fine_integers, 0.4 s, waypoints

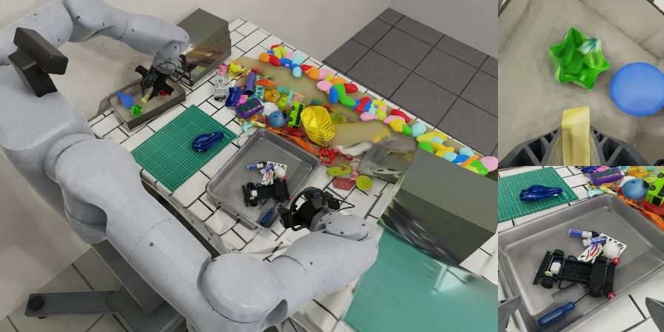R 357 -353 188, 34 72 -60, 91 -43 -1, 78. L 395 341 35, -41 29 -86, -26 87 42, 16. Camera -79 -604 1050, 41 39 -82, 69 -73 0
35684,-35341,18833,-20689,-13098,-10260,7840,39496,34065,3530,4940,-26770,-5228,1581

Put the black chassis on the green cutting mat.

35676,-35346,18825,-20693,-13091,-10259,7840,39543,34005,3522,4882,-26793,-5235,6815
